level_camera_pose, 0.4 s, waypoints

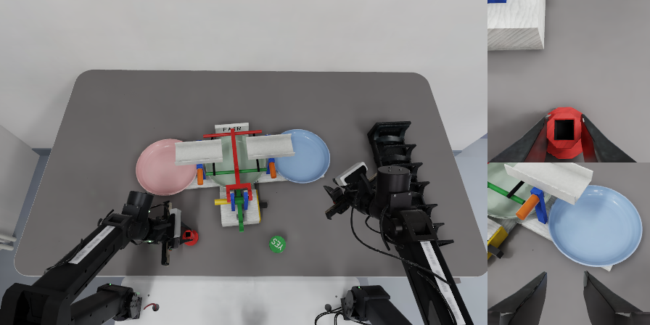R 238 705 270, -41 71 58, 82 0 58, 30. L -147 852 172, 65 75 5, 8 0 -100, 23. Camera 896, 1 90 43, 100 -1 0
R559676317459571558582500558030 L463713293565575505508500400023

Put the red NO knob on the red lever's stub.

R559676317460571558582500558030 L463708293564577505508501400000
